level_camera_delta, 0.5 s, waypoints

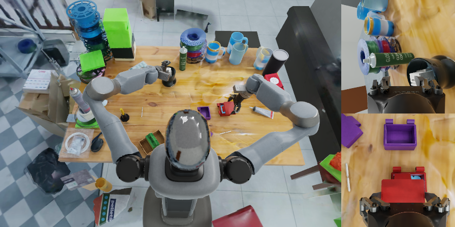R 388 1168 682, -24 97 2, -6 -3 100, 94. L -19 1041 944, 36 58 73, -25 82 -52, 57. Camera 1229, -1 88 48, 100 1 0

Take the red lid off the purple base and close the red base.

R475507517513498495459 L500500500500500500501
